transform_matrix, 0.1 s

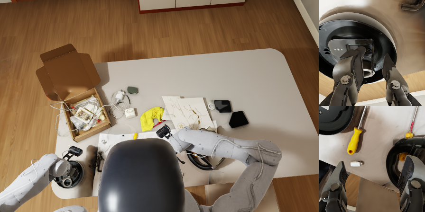R 311 -133 145, 7 5 -100, 58 -82 0, 80. L 236 431 52, -1 -1 -100, -42 -91 1, 24. Camera 74 -46 1225, 41 -1 -91, -6 -100 -2
right matrix: 0.812 0.579 0.072 0.311 0.577 -0.815 0.049 -0.133 0.087 0.002 -0.996 0.145; gripper: 0.080
left matrix: 0.907 -0.421 -0.012 0.236 -0.421 -0.907 -0.006 0.431 -0.009 0.011 -1.000 0.052; gripper: 0.024

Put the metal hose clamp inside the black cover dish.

right matrix: 0.811 0.580 0.072 0.311 0.578 -0.814 0.049 -0.133 0.088 0.002 -0.996 0.145
left matrix: 0.900 -0.435 0.011 0.248 -0.435 -0.900 -0.014 0.424 0.016 0.007 -1.000 0.080; gripper: 0.029
